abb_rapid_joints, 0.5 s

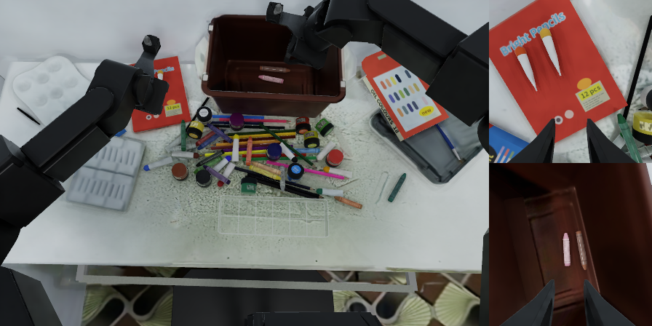R joints -80 21 92 -58 -70 34 48, 592 -53 129, 23 39 -89, 95 -27 12, 27. L joints 51 -42 -62 92 59 26 -72, 514 241 75, 34 -5 -94, -28 -96 -5, 29. Camera 138 47 731, 33 -1 -94, 0 -100 1
T_ROB_R: MoveAbsJ [-80.4,21.0,92.0,-58.3,-70.1,34.0,47.9], vmax, fine, tool0;
T_ROB_R: g_MoveTo 26.7;
T_ROB_L: MoveAbsJ [51.5,-41.9,-61.9,91.9,59.1,26.0,-72.3], vmax, fine, tool0;
T_ROB_L: g_MoveTo 28.8;

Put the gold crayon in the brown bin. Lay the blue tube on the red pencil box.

T_ROB_R: MoveAbsJ [-81.1,30.7,89.6,-76.8,-74.4,26.0,55.0], vmax, fine, tool0;
T_ROB_R: g_MoveTo 27.9;
T_ROB_L: MoveAbsJ [52.8,-48.9,-65.8,97.0,63.7,8.5,-73.5], vmax, fine, tool0;
T_ROB_L: g_MoveTo 30.3;
